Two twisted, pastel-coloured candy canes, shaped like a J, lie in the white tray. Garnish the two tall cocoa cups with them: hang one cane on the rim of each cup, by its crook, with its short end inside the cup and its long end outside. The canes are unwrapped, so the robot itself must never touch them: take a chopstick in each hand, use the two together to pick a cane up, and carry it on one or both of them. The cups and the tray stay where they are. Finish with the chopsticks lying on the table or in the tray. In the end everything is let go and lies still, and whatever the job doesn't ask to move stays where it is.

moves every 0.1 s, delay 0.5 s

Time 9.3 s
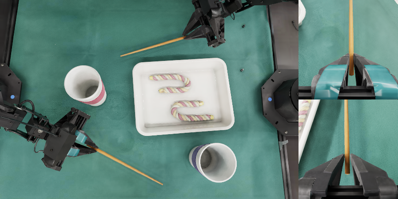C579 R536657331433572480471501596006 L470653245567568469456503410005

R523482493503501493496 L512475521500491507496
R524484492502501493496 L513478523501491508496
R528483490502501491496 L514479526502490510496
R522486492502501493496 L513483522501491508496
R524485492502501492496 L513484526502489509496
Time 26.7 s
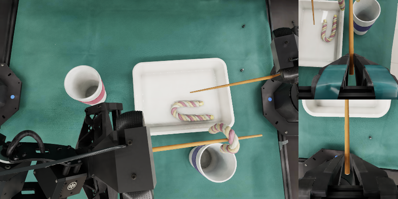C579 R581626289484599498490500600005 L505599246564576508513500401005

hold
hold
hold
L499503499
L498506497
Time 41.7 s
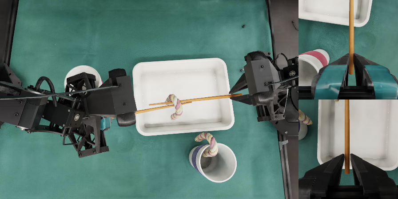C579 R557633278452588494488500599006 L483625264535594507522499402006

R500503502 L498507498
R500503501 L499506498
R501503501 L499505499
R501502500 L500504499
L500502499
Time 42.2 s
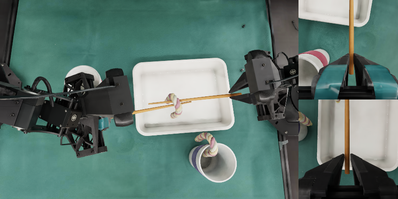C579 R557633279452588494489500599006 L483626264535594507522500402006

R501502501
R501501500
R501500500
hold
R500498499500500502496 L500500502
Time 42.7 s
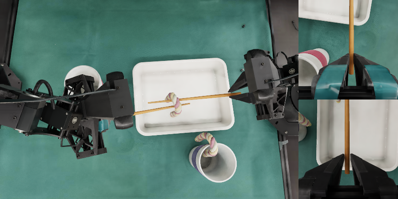C579 R557633279452588494489500599006 L483627263534594507521500402005

R500496500500500504496 L500500504
R500491499499500505496 L497499504
R500487499499500506496 L494496505
R500482500499500505496 L484492503
R500477500500500505496 L477486503
R494471500500500504496 L471485498500500498496
R488466499 L468487492
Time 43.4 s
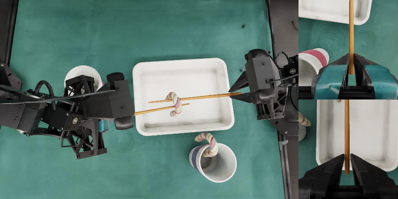C579 R557633279451587494489500599006 L482628263533594507521500402005

R477466498 L473499485501502497496
R468468498 L480508483501503496496
R472476498 L489509485501503496496
R470479497 L495513485501503496496
R465479495 L497518484501503495496
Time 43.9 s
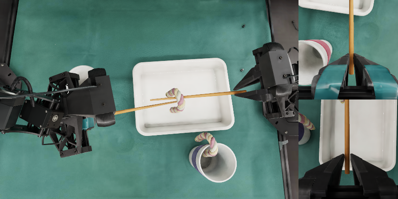C579 R557624279446584494489500599006 L473625263534594508521500402005

R460477495 L498523480501504495496
R472482495 L499517486501503497496
R472481495 L500518486501503497496
R467478495 L500521485501502496496
R461475494 L498527480502504496496
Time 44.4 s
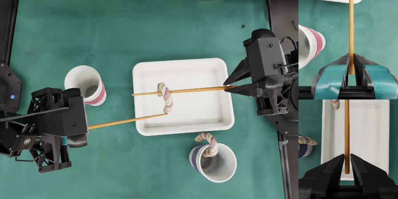C579 R544616279446584494490500599006 L467629256539592508518500402005

R473480495 L498518485501503497496
R473480494 L499518486501503497496
R467478494 L500521486502503496496
R462475494 L499526481502504496496
R473479494 L499518486502504497496
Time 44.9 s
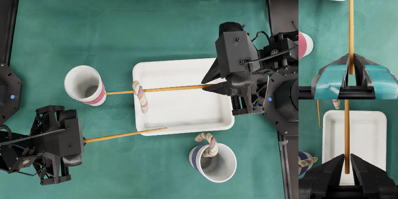C579 R530611279447585494490500599006 L467638248545589507515500401005

R477480494500498502496 L499516489502503498496
R477481494 L500516490501502497496
R477481494499499503496 L499516489501502497496
R481482494500499503496 L498514491501503498496
R484482495500499504496 L499511494502502499496
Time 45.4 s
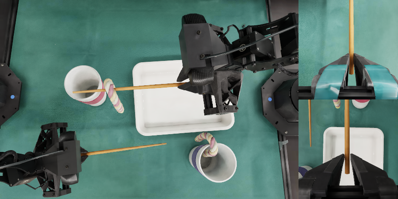C579 R518606278447585494490501599005 L467647241550586505511500401005

R490483495500499504496 L500508497
R492484495500499503496 L500506497501501499496
R492484495500499503496 L500505497
R492485494500499503496 L499507497501501499496
R492486494500499503496 L499507497
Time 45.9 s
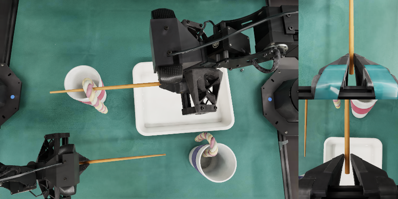C579 R509604278448585494489501599005 L467652236554584504509500400005

R492485494500499504496 L498507497502502499496
R492485494500499504496 L499506498
R495484494500499504496 L499504499
R497484494500499504496 L499502501
R499485495500499503496 L499502502
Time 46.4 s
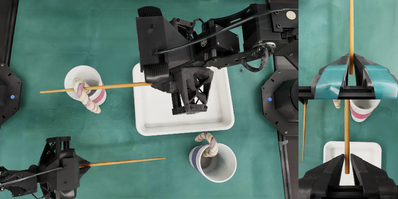C579 R505603278448585494489501599005 L467654234555584504508500400005

R500486495500499503496 L499502502
R500486495500499503496 L500501502
R500485495500499504496 L499502502
R500488496500499503496
R501490498
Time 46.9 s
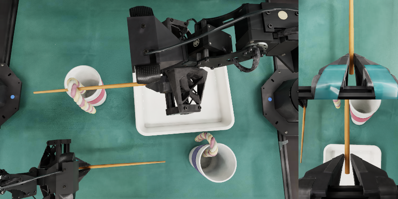C579 R503603278448585494489501599005 L466656233556583504507500400005

R501492500
R501496500
R501498499
hold
hold
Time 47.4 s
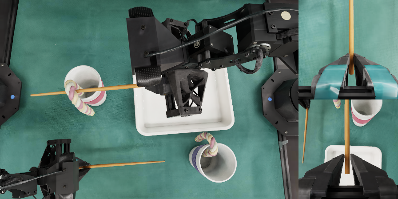C579 R503600276447584493488500599005 L466656233556583504507501400005

hold
hold
hold
hold
hold
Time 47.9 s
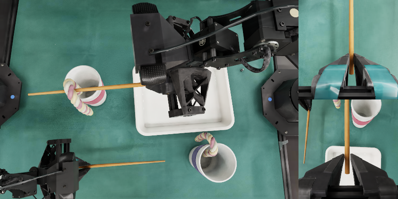C579 R503599276445583493488500599005 L466656234556583505507501400005

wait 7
R499503502
R497506504500500499496
R496513506500500498496
R495520509500500497496
R494528512500501496496
R495533515500501496496
R496534512501501496496
R498536508501501496496
R500535502501501496496
R502534497500500496496
R503533493500500496496
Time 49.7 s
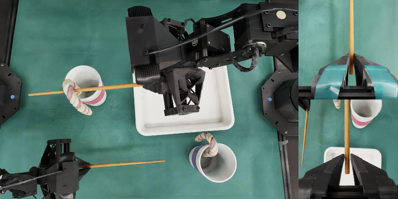C579 R502603278446584493487501599005 L466656234556583505507501400005

R503534488500500496496
R503534491500500496496
R502534495501499497496
R501534500
R501535501
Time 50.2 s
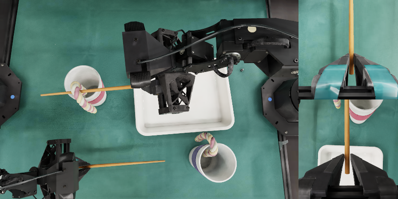C579 R502616279449586494488501599005 L466656234556583505507501400005

R502532500
R503531500
R510527502
R516523502
R527516505
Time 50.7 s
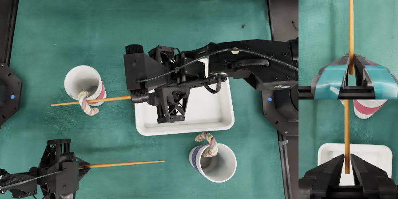C579 R502627276450586494488500599005 L466656234556583505507501400005

R535507506
R541503507
R542503508
R532504508
R529502507
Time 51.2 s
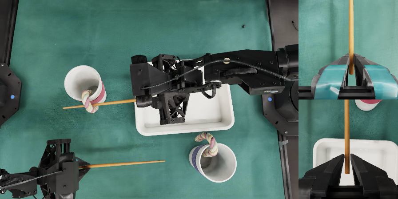C579 R507637276452587494488500599005 L466656234556583505507501400005

R528501507
R527501507
R525496506
R524492507
R519490506
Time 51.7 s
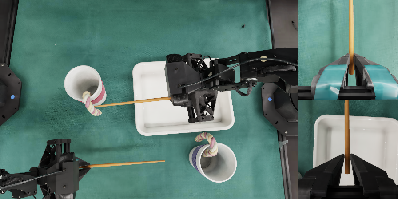C579 R522636277450587493487500599005 L466656234556583505507501400005

R513492505500501497496
R508499504500501497496
R504503504
R501504504
R500506505
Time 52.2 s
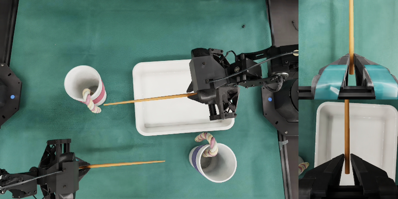C579 R531630279450586493487500599005 L466656234556583505507501400005

R500505504
R500504504
R500504503
R500505502
R500503501
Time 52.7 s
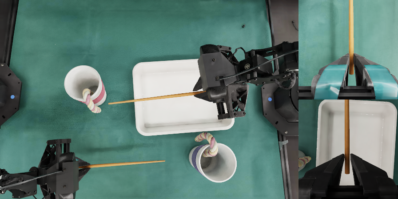C579 R533628279450587493487500599005 L466656234556583505507501400005

hold
hold
hold
R499492510 L500501500
R500486520 L500502500
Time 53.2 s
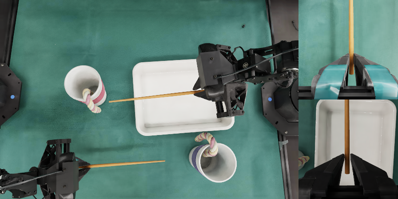C579 R533629280451587494488500599005 L466656234556583505507501400005

R499485533 L501504500500501501496
R499486538500499501496 L501505500
R500490531 L500506501
R499500529 L500507502500501502496
R498510530 L500507503
R498514532 L501507503501501502496
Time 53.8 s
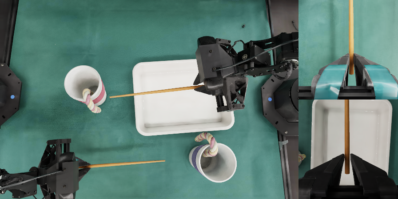C579 R534628286453588494487500599005 L466656233556583504506501400005

R499520531 L500508504
R500526527 L500508504501501502496
R501532526498499500496 L501507504
R502523516 L501507505
R503523516 L501506504500500502496
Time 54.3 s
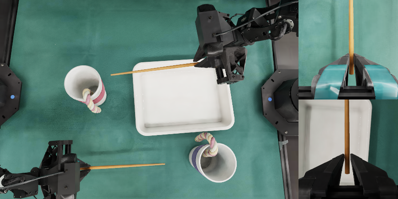C579 R534629301453588494486500599005 L466658232555584502504500400005

R501527517 L501507504
R502533522 L500508504501501502496
R503523516 L500507504
R503524514 L500507504
R502528515 L500507504
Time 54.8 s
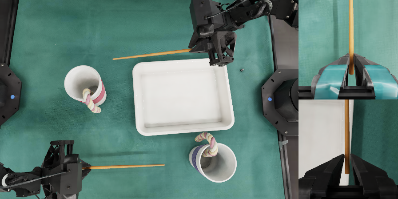C579 R533639311452587493485500599005 L466659232554584502503500400005

R502534519 L500508505501500502496
R504536520 L501509504
R503537518 L501511504500500502496
R502526510 L500510504
R501519505499500500496 L500511504
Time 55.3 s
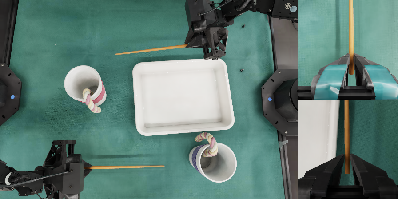C579 R533650320452587492484500599005 L466661232553585501501500400005

R500518503 L500514504
R500515501 L500515504
R499510500 L501514504
R500505498500500501514 L501509504501500501514
R500502498 L500507504
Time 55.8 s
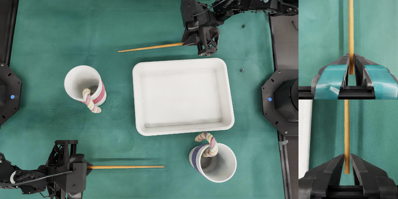C579 R534664328452588492485501599005 L466664232552586500500500400005

R501501497499500501511 L500505504500500501511
R502501497 L500503504
R503500497 L501504506
R503500496 L501503505
R503500495 L500502503
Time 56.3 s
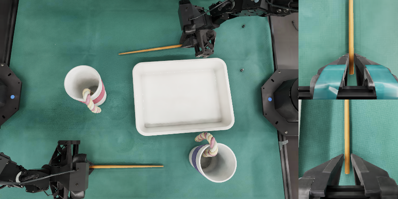C579 R533669329452587493485500599017 L466668232551586500500500400017

R502499495499499500513 L500501502501500500513
R502499496500499499513 L499501501501500500513
R502499497500499500508 L499501501500500500507
R500499499
R500499498
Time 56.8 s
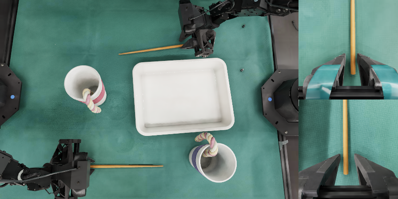C579 R534669329451587492485500599018 L467668233551586500500500400018

hold
hold
R500495501 L501495499
R499491500 L500491500
R499479501500501500505 L501478499500500500505
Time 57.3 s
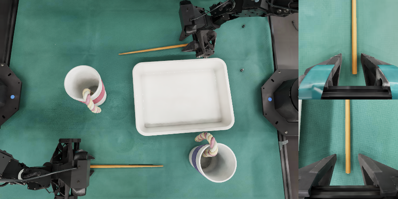C579 R534669328452587492485501599031 L466669233551586500500501400031

R499469501500500500505 L502466498500500499505
R497459502501499501507 L504456497498499498507
R496454504502499501505 L504450494497499498505
R496460504 L505456495497499498505
R496467505 L504463493497500498500
R495481505 L504477494
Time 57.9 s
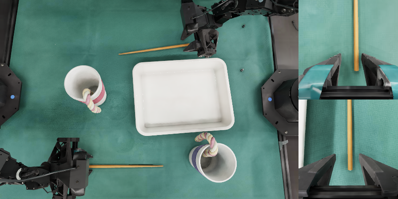C579 R535664327453588491485503599036 L465665235549587502499503400035

R494488504 L505485494
R495493504 L505490494
R494494504 L505490494
R495495504 L505490494
R494495504 L505490494
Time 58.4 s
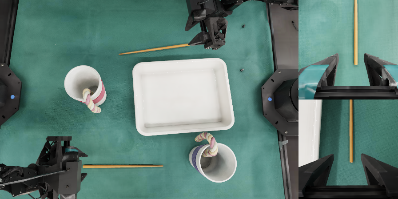C579 R536651327453588490484502599040 L465652235549587502500502400042

R495496503 L504492495
R497498502 L502496498
L501497499
hold
hold
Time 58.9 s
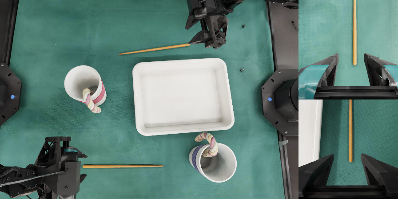C579 R535650328453588491484502599040 L465651234550587501500501400042

hold
hold
hold
hold
hold
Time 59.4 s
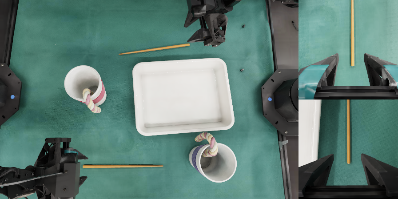C579 R534649328452587492485501599040 L466649233551586500500500400042

hold
hold
hold
hold
hold
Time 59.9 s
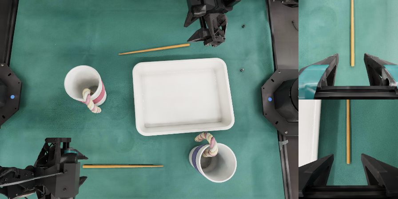C579 R534649328452587492485501599040 L466649233551586500500500400042

hold
hold
hold
hold
hold
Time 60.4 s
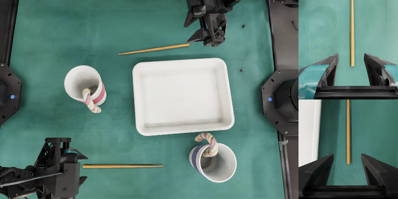C579 R534649328452587492484501599040 L466649233551586500500500400042

done
